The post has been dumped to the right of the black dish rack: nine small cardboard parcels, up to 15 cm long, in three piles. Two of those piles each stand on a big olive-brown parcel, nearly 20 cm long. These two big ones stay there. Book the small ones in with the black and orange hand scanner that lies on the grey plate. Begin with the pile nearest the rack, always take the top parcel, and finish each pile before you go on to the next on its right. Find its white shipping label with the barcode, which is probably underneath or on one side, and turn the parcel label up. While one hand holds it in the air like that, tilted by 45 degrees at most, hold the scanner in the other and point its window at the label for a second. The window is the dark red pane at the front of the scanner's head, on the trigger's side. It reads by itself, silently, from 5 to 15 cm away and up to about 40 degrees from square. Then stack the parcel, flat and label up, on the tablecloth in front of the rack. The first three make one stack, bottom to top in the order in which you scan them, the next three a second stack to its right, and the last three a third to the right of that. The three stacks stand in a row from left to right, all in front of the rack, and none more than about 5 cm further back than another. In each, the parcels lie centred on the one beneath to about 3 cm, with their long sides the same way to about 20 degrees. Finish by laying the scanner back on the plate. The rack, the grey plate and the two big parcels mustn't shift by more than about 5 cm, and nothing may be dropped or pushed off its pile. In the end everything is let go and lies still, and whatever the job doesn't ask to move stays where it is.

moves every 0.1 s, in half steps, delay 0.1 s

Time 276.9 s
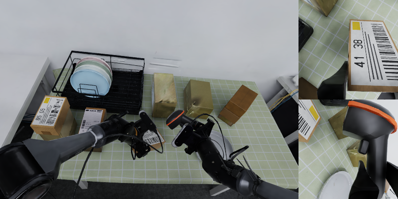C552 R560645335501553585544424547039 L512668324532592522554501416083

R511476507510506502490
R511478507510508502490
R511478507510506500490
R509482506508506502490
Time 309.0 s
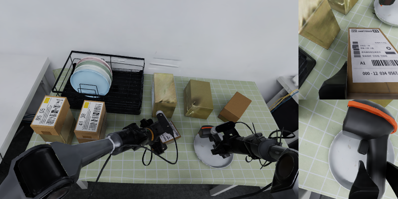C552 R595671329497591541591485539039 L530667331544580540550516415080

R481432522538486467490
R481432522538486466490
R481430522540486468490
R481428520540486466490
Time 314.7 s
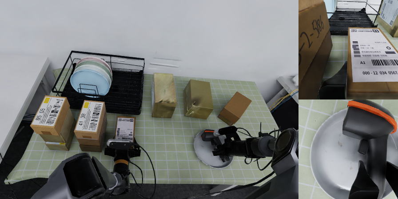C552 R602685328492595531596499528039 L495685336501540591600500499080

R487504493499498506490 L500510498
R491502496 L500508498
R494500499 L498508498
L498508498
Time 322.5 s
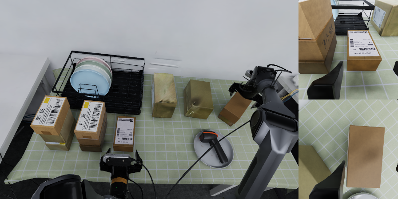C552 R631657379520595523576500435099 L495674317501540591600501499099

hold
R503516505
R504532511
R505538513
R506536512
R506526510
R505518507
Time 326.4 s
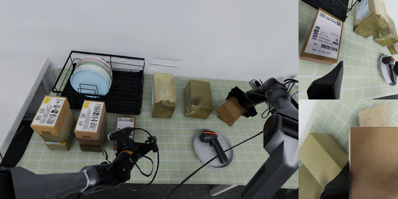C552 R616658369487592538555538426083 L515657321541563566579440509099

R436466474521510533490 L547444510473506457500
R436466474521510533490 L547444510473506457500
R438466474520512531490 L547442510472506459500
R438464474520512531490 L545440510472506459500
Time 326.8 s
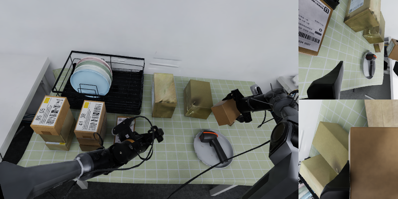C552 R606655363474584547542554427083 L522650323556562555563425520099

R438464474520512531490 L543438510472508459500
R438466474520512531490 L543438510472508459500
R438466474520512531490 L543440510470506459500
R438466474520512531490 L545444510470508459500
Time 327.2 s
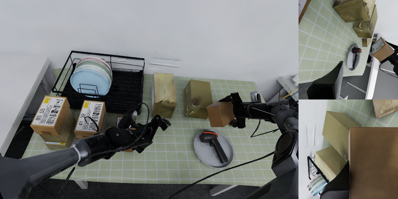C552 R597651357465575556526565429083 L529640325570556544547417531099

R439466472522512531490 L545448508468508460500
R439466472522512531490 L545450508468508460500
R439466472520514531490 L549448511467508462500
R440464474520514531490 L550448513467508462500
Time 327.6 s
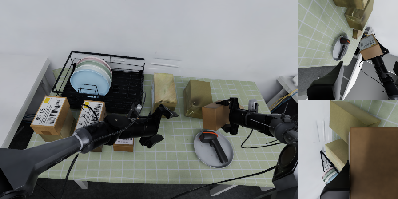C552 R588648351459564565510574433083 L536633326582546533530415544099

R456470484515508524490 L537464510477506472500
R460472487516506522490 L533478509484504482500
R458472487516504522490 L532488513489504487500
R454472484516504522490 L534490514490502490500
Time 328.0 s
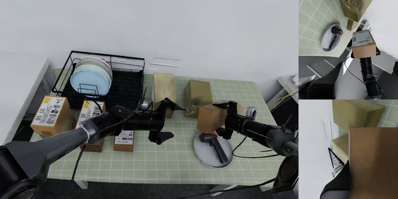C552 R582646347458555572496578437083 L543629329588539527520418554099

R463472490513502517490 L525492510493502492500
R467474493513502515490 L519496506497502495500
R468474495511500515490 L518498504
R466476495511498515490 L518500502
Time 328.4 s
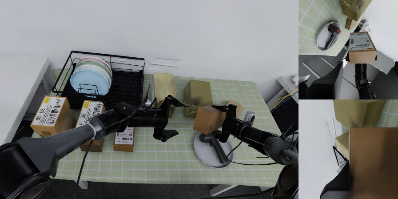C552 R579645344458551575489579440083 L545629331589538526518419555099

R466476495511498515490 L518500502
R466476495511498513490 L518498502
R468474495511498513490 L516498502
R470476495511498513490 L514498501
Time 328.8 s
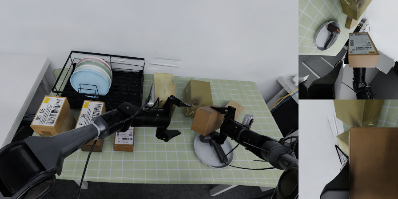C552 R577644343457548577485580441083 L548630331589537526518419556099

R476476499510496510490 L510498502
R479478502510496508490 L506498501
R481480504509494506490 L503498503
R481480504509494506490 L504496501
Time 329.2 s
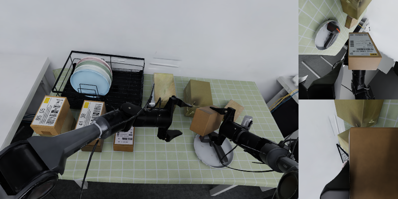C552 R576643342457546578483580443083 L548630331589537525518419556099

R481480504509494506490 L504496501
R483480504509494506490 L504496501
R485484503507496506490 L502498500
R491490502
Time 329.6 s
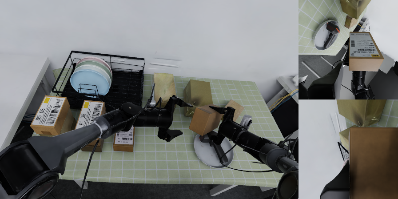C552 R574642343455543578482581445083 L549629331589537525518419555099

R496496501
hold
hold
hold
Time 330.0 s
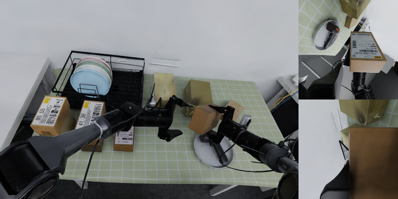C552 R574641343454542578482582445083 L549630331589537525518419555099

L516496500
L531494499
L535494498
L529496498
L520502502
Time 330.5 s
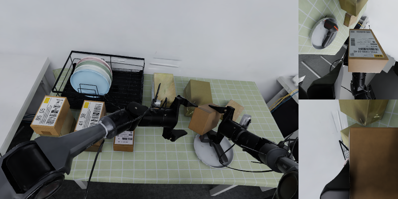C552 R574641343454542578482582445083 L554629330590537524519418555099

L513504505
L511506507
L511504507
L519506506498500500500
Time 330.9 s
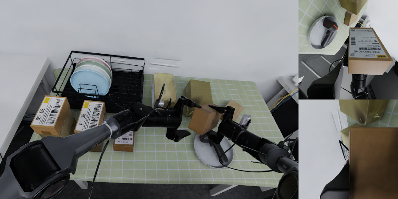C552 R574641343454542578482582445083 L556629331590537524519419555099

L527508508498500498500
L535512510499502496500
L537514510
L533512509499502496500
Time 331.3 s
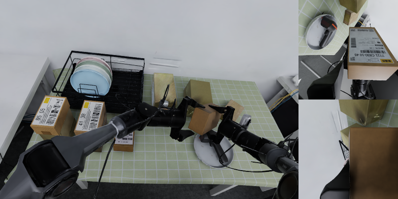C552 R574641343454542578482582445083 L562631332591536523519418554099

L527506508
L521504507
L517502506499500496500
L518504504
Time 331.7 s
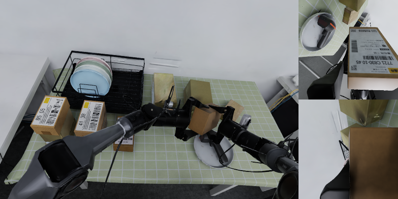C552 R574641343454542578482582445083 L566633333591534522518418555099

L516504503
L518502504
L514500503
L507498504498500498460
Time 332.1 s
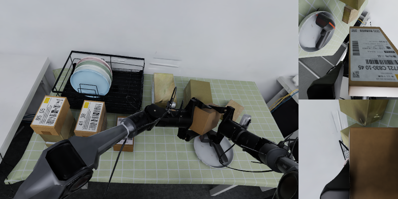C552 R574641343454542578482582445083 L568634334592533522517418555099

L502500502500500498460
L500498502500500498460
L500502502500500500460
L500500500498500500460
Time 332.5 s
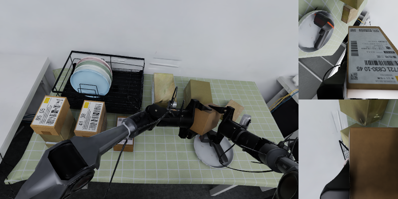C552 R574641343454542578482582445083 L569634334592533522517418554083

L500500500498500500460
hold
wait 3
R500498500500500500518
R500498500500500500518
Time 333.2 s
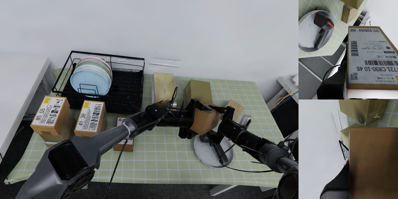C552 R574641343454542578482582445084 L569634334592533522517418554083

R500498500500500500515
L498492500
L498488500
L498488500
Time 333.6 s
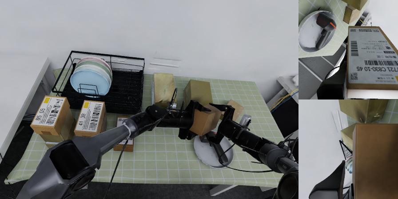C552 R573641343454542578481582445099 L569635334592534521517419556083

L500490500
L500490500
L500490500
R509494486 L500492500
R519488471 L500492500
R526480455 L500494500
R529478445
R530480439496498499500
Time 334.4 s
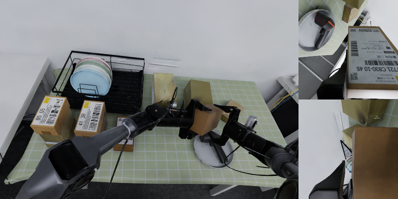C552 R578637338455541579483583447099 L569634334592533521517418555083

R528484437495496497500 L500504502
R533500444496492483500 L500504502
R540514451494486470500 L500504502
R540524460495480460500 L500504500
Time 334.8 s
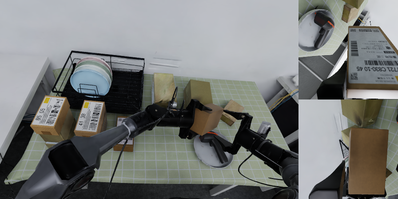C552 R585635329457547577494583445099 L569634334592533521517418555083

R536528465495476456500 L500504502
R529530472495472458500 L500504502
R526532475497470460500
R523534480496468462500 L492512498508504508490
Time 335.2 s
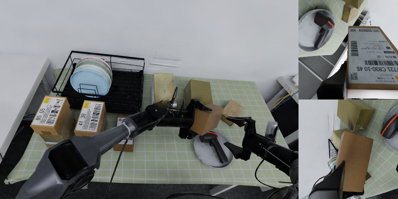C552 R589638325458557571520581446099 L569634334592533521517418555083

R522536482494468462500 L484520497519510515490
R522536484494466462470 L477526495528516523490
R521536486494466462470 L471526492533520526490
R519538488494466462483 L467520491535522526490
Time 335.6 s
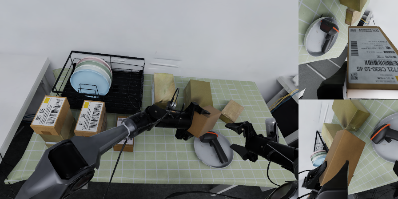C552 R592642322459567562546574451072 L566639333590540519529415543083

R519538490496466462500 L467518491537522527490
R521538490496466462500 L469518491537522527490
R521536490496466462500 L469520491537522527490
R520536492496464462500 L467520491535524526490
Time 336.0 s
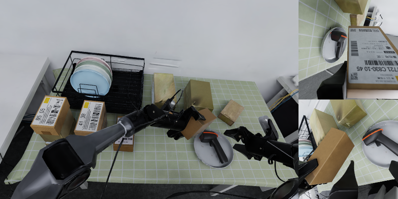C552 R595646321463577552572559464070 L561644331584551516549414518083

R520538492496464462500 L467520493535524526490
R522538495496464462500 L466520495535522526490
R522538495496464462500 L466520497537522527490
R522536495496464464500 L468522497537522529490
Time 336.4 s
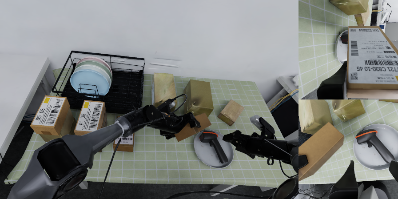C552 R597651320468584544588543481070 L555648330578561515562422495083

R522536495496464464500 L468522497537522529490
R522536495496462464500 L468522497535522528490
R523536497498462465500 L467520499535522526490
R523538497498462465500 L470520497535524526490
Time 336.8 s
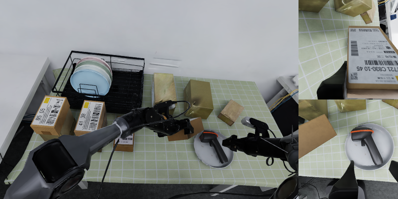C552 R599654320475589538596528498070 L550653330571569517571434475083

R521540497498462465500 L472518498537524527490
R519548496496462464500 L474518498538524525490
R517554496495460466500 L474516498538524525490
R512564503495470474500 L473516500538524525490
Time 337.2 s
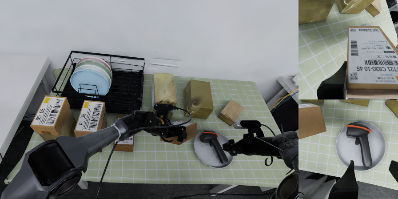C552 R602660320486593533597507522070 L544658329561577520574454451083

R507570508496480483500 L475516503538524525490
R503554505496490489500 L475516503538524525490
R502532500497496495500 L474514505536524524490
R500516498 L474514505536526522490
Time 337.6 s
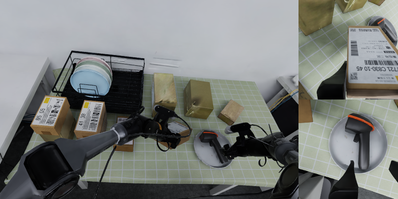C552 R602666321489595531595501530070 L539662328553581525572473436083

R500514498 L476512505534526522490
R500512498 L485506505528518514490
R500512498 L491502504524516512490
R498508498 L493500505521514509490
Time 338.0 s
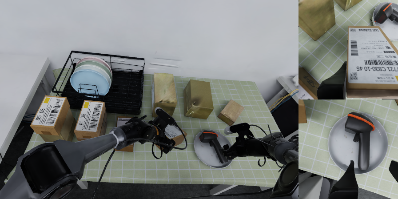C552 R603667321489595530596501530070 L535666329547583530564492424083

R498506498 L493500503521514509490
R498504498 L495498503517512506490
L495498503517512506490
L495498503517512506490
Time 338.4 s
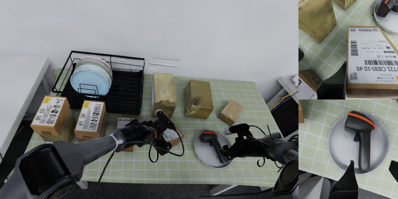C552 R602668321489595530596502529070 L533667329544584532559500419083

L495500503517514506490
L498496502514510503490
L504492501510506500490
L506488501507502497490
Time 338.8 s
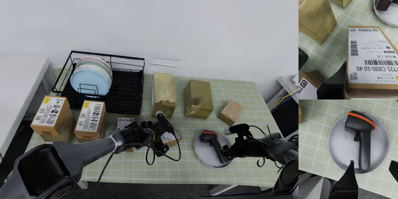C552 R602668321489595530596502529070 L531669329542584534554508416083

L508488502505500495490
L508488502503498495490
L508488502503498495490
L508490502
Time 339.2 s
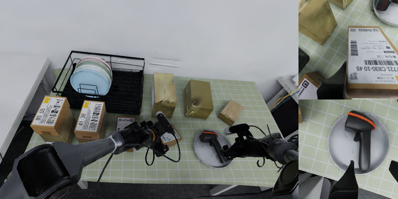C552 R602668321489595530596502529070 L531668329543583536554509416083

L506494501
hold
hold
hold
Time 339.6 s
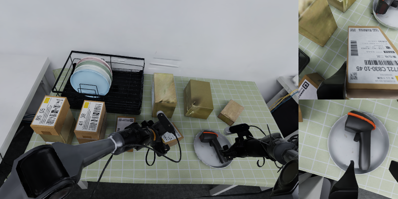C552 R602668321489595530596502529070 L532667329544582536554508416083

hold
R496518509
R492538519
R490554525
R492562527
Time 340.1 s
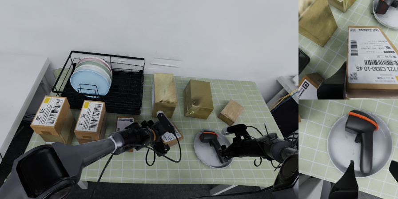C552 R601675324489595529596503529070 L532667329544582536554508416083

R496560526
R497556524
R498546520
R497536516
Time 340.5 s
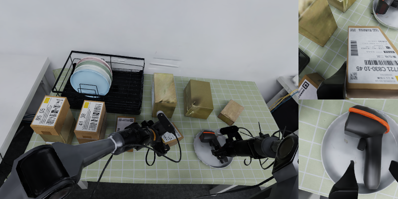C552 R600683327489595530596502529070 L532667329544582536554508416083

R498520508
R499510504
R500502502502500498460
R500500500500498500460
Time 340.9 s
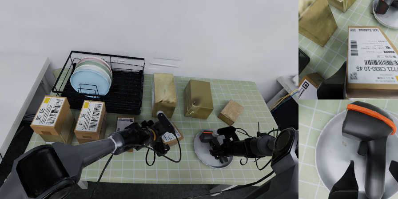C552 R600686328490595530596501528048 L532667329544582536554508416083

R498500500500498500460
R498500500500498500461
R498500502500498500461
R500500500500500500461
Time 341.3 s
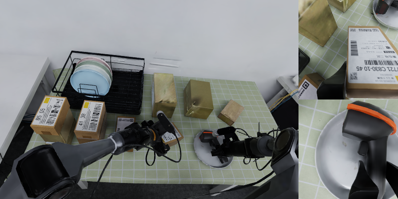C552 R600686328490595530596501528040 L532667329544582536554508416083

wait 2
R500490500
R500480500
R500464500
R498448502
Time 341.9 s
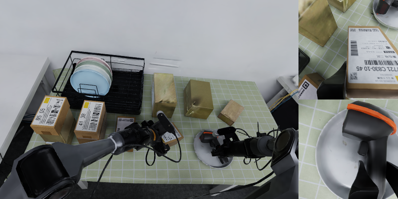C552 R600685327490595529596501528040 L532667329544582536554508416083

R492434510510494494490
R488428518517490487490
R483428523525484479490
R477432521528480474490
